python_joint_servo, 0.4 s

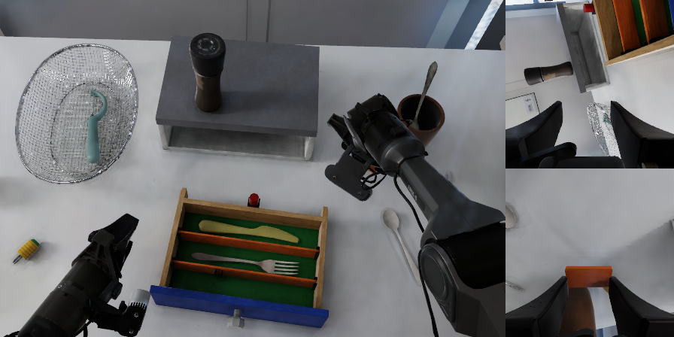R joints 20 127 -97 -21 54 -114, 485 -214 58, 30 -22 -93, 61 79 0, 45. L joints -26 75 -7 -2 -46 96, 284 180 143, 88 -35 -33, -23 28 -93, 54. Camera 5 7 861, 49 -1 -87, 2 -100 3
right.servo_j([0.351, 2.216, -1.697, -0.366, 0.947, -1.988])
right.gripper.move(0.045)
left.servo_j([-0.455, 1.306, -0.123, -0.036, -0.800, 1.677])
left.gripper.move(0.054)

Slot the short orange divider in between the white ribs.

right.servo_j([0.353, 2.205, -1.705, -0.351, 0.965, -1.998])
right.gripper.move(0.000)
